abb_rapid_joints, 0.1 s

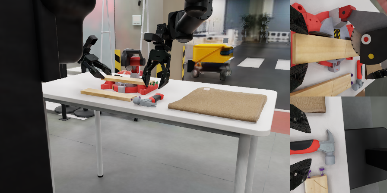R joints -74 -38 97 -74 3 -50 80, 348 -169 66, -39 3 -92, 8 100 0, 58. L joints -58 45 -86 -55 43 -20 -61, 483 169 53, 1 -82 -58, -100 -1 0, 61. Camera -664 -673 349, 85 46 -27, 47 -88 0
T_ROB_R: MoveAbsJ [-74.3,-37.8,96.9,-73.8,2.6,-49.9,80.3], vmax, fine, tool0;
T_ROB_R: g_MoveTo 57.9;
T_ROB_L: MoveAbsJ [-57.9,45.5,-85.9,-55.1,43.4,-20.4,-60.7], vmax, fine, tool0;
T_ROB_L: g_MoveTo 60.8;

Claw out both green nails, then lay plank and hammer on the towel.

T_ROB_R: MoveAbsJ [-73.7,-36.9,97.0,-72.1,3.5,-51.0,79.6], vmax, fine, tool0;
T_ROB_R: g_MoveTo 59.2;
T_ROB_L: g_MoveTo 20.1;
